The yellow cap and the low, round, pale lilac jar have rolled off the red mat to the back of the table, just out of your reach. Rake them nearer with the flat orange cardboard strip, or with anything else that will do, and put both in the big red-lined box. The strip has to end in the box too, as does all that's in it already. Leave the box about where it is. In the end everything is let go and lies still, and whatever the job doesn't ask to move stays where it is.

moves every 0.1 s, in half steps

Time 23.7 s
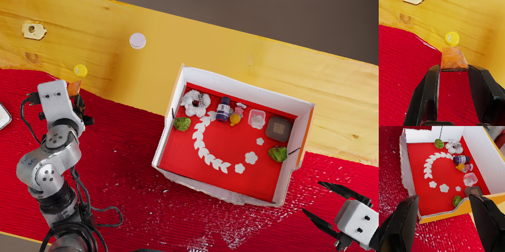C578 R556666256434555552553485584048e571644187 L440692307485565574598500519028e447681243

L543504520502512498490
L580504543506524499490
L605504556510532500490e495488515
L610504559511532502490e498484521
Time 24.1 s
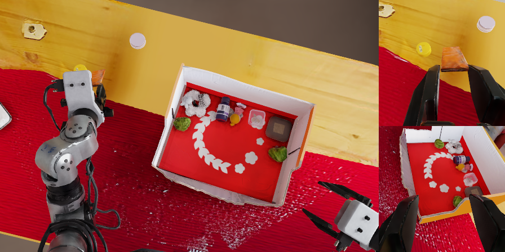C578 R556666256434555552553485584048e571644187 L454692315496562579600500505028e448680245

L605504554510530500490
L581506538508522498490
L549506529506514501490
L524502516502506500490
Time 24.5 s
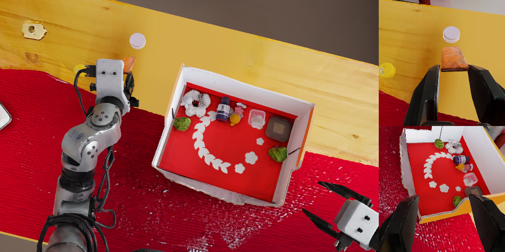C578 R556666256434555552553485584048e571644187 L468693321508558581600500491028e449678248

L508500509
hold
hold
L498496502
